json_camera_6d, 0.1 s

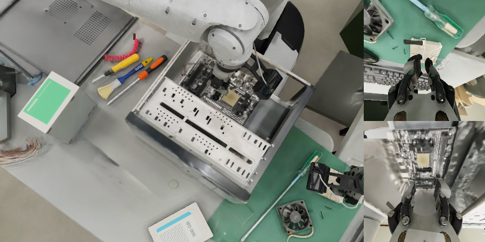R 111 -103 789, 5 28 96, -58 79 -21, 49. L 419 170 788, 0 25 97, 27 -93 24, 7. Camera 862, 0 -25 -97
{"right": {"position": [0.111, -0.103, 0.789], "rotation": [0.811, 0.549, -0.202, -0.583, 0.786, -0.206], "gripper": 0.049}, "left": {"position": [0.419, 0.170, 0.788], "rotation": [-0.964, -0.257, 0.070, 0.267, -0.933, 0.241], "gripper": 0.007}}

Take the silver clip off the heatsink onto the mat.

{"right": {"position": [0.096, -0.109, 0.766], "rotation": [0.810, 0.548, -0.210, -0.585, 0.783, -0.213], "gripper": 0.050}, "left": {"position": [0.419, 0.178, 0.781], "rotation": [-0.981, -0.190, 0.045, 0.196, -0.947, 0.253], "gripper": 0.000}}
